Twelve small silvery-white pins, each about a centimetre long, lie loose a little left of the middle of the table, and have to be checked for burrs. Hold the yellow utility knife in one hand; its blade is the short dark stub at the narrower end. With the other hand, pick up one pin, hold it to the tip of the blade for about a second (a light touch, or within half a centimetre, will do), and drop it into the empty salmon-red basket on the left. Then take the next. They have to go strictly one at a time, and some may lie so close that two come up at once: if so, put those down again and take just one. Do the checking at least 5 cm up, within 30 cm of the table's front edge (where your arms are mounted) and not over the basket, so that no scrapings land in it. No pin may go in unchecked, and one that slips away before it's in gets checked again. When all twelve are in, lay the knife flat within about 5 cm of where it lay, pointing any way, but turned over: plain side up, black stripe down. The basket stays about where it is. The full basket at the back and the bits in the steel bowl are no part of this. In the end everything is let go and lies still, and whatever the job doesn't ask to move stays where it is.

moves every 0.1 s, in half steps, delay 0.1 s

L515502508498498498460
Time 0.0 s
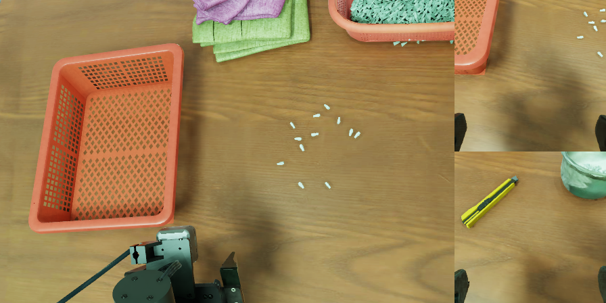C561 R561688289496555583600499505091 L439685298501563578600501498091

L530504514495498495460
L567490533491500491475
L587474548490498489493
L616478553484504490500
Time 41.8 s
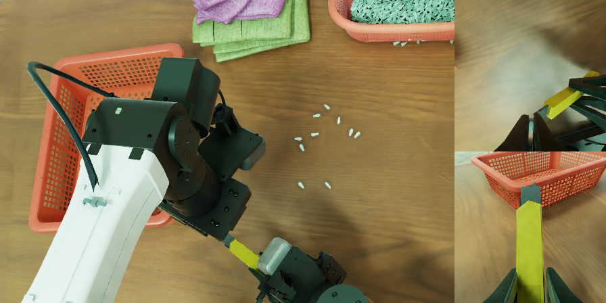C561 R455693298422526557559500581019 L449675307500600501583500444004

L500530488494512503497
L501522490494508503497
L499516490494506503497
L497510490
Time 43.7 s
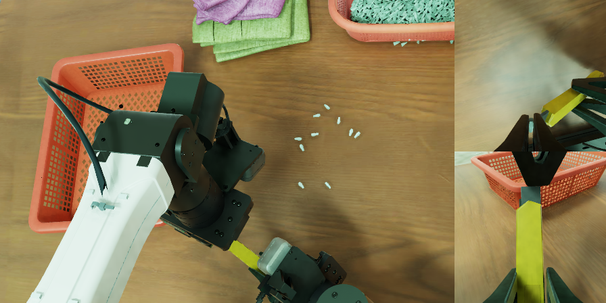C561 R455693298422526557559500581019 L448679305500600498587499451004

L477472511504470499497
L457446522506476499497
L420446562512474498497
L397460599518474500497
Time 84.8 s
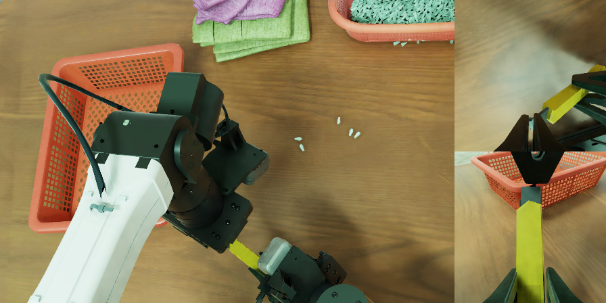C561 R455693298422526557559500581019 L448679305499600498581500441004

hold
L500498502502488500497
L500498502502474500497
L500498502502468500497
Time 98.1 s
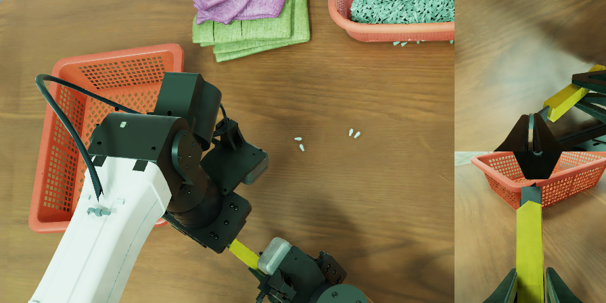C561 R455693298422526557559500581019 L448678305500600500580500440004

hold
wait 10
L496500501502496500497
L490502501502494500497
L490502499
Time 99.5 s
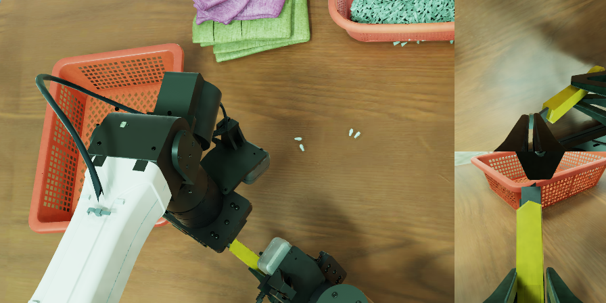C561 R455693298422526557559500581019 L448678305500600500580500440004

L490502497
L497500496500500502497
L503500495500502502497
L503500495
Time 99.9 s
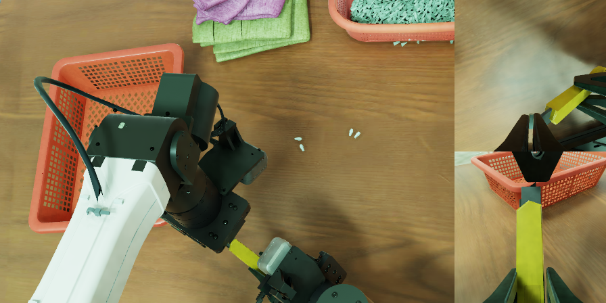C561 R455693298422526557559500581019 L448679305500600500581500441004

hold
hold
hold
hold
hold
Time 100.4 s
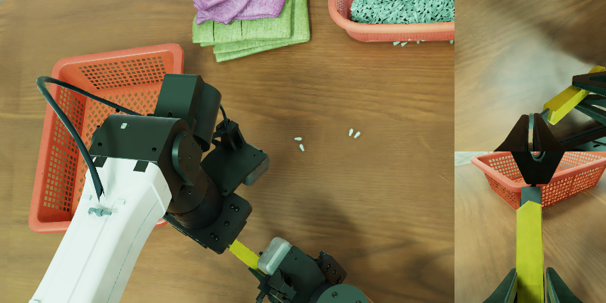C561 R455693298422526557559500581019 L448679305500600500580499440004

hold
L498496500
L498496500
hold
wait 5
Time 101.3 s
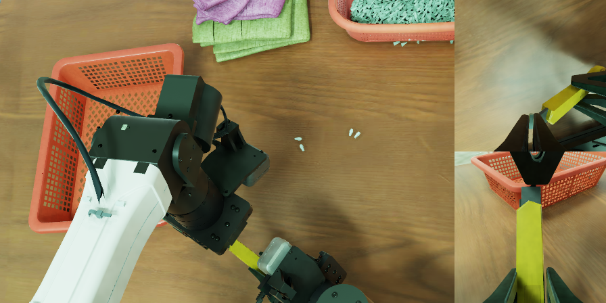C561 R455693298422526557559500581019 L448679305500600500580500440004

hold
L498498502500488500497
L500498502500476500497
L500498502500468498497
L500498502502468498497
L500498502502468500497
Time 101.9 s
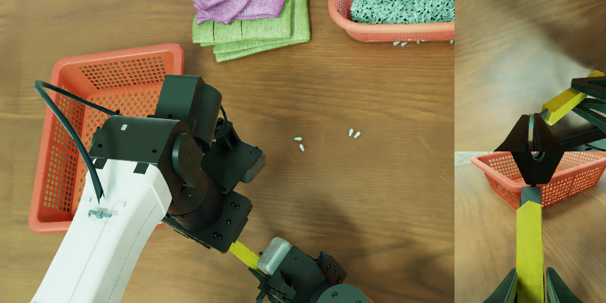C561 R455693298422526557559500581019 L448679305500600500586500449004

L500500502500468498497
L482476513500476500497
L463454523502482500497
L432452564510482499497
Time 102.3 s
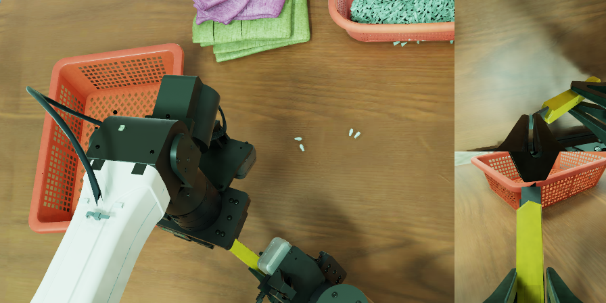C561 R455693298422526557559500581019 L447677305500600500592500461004

L413466599514482500497
L397496603506484501497
L391510604502486502497
L389526600500486500497
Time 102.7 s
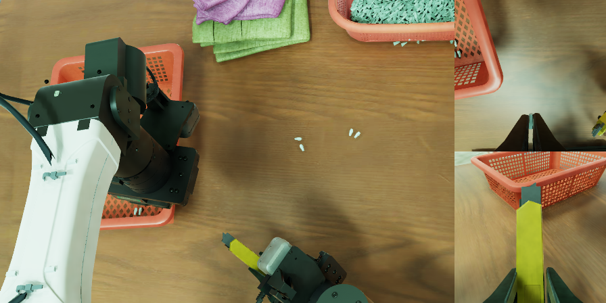C561 R455693298422526557559500581019 L433673318500600504597501476004

L389534600500484500497
L394550593500484500497
L397562589502486500497
L419584556496492499497
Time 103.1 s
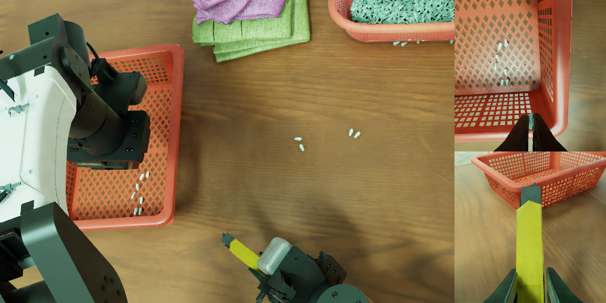C561 R455693298422526557559500581019 L415680333499600504599501488004

L439600525489498495497
L463582507489502495517
L474564500492504497517
L495490505500508500512
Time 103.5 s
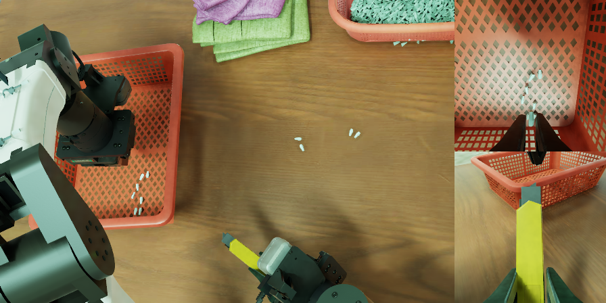C561 R455693298422526557559500581019 L406692339499600502600501492013

L510430513506510501500
L541392519510498501500
L563368530517484504500
L607392532516476502500
